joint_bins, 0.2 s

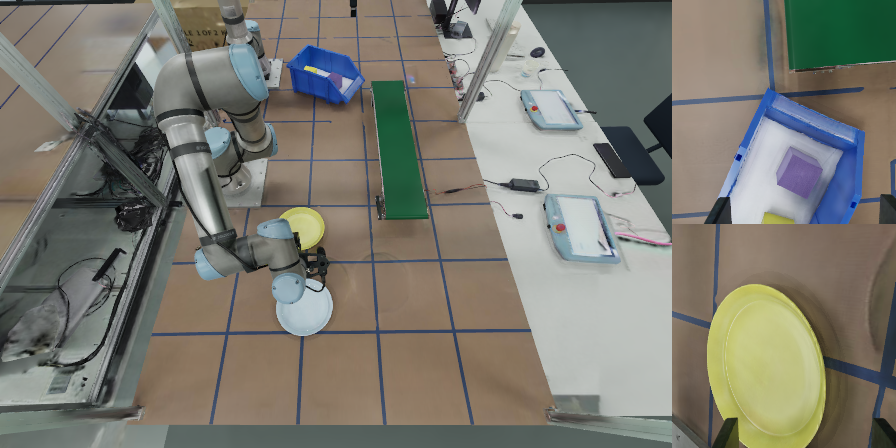R joints 18 -64 98 -83 -81 -83, 293 -711 83, -6 66 -75, 8 -74 -67, 80. L joints -92 -90 -88 -90 89 3, 497 218 364, 3 -2 -100, -6 -100 2, 88. Camera 433 -1118 967, -1 50 -87, 100 0 -2

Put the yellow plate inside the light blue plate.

129 128 133 122 128 129 144 128 128 128 128 128 128 255
